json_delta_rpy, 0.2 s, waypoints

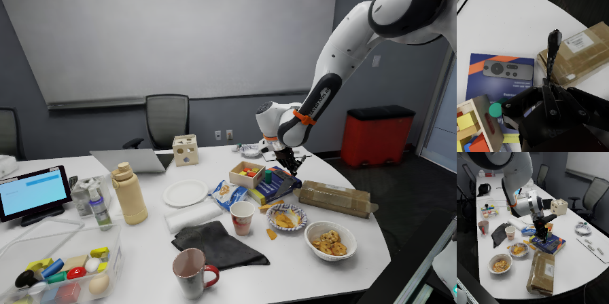R 573 -87 121, -9 -42 -90, -100 4 8, 7. Camera 18 590 630, 77 -48 -42, -56 -83 -7

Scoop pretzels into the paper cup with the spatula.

{"arm": {"position": {"x": -4.2, "y": 4.6, "z": -14.6}, "rotation": {"roll": 2.2, "pitch": 1.8, "yaw": 0.9}, "grip": 0.00}}
